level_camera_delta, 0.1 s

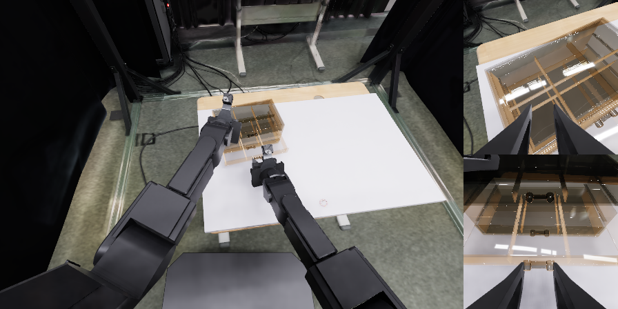R 90 611 332, -22 50 84, 97 1 25, 32. L -9 551 436, 20 65 73, 97 0 -26, 25. Base. Camera 689, 0 86 50, 100 0 0

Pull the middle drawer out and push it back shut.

R501501501500499500493 L500505498499500501501 B500500500
